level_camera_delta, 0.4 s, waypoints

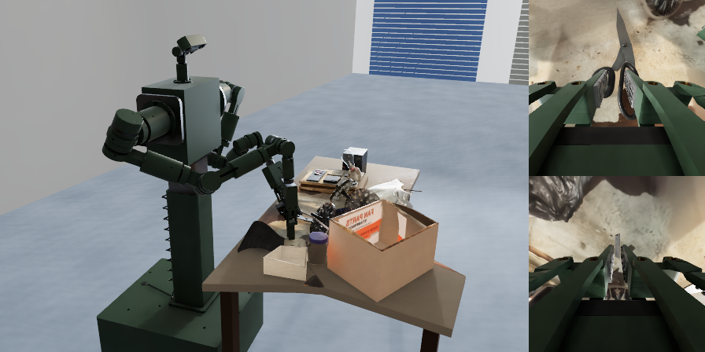R 100 843 1664, 6 100 2, -20 0 98, 11. L 126 836 1871, 46 82 -34, -60 0 -80, 27. Camera 859, 0 34 94, 100 0 0

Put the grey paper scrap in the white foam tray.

R500500499499500500489 L500500500500500500489
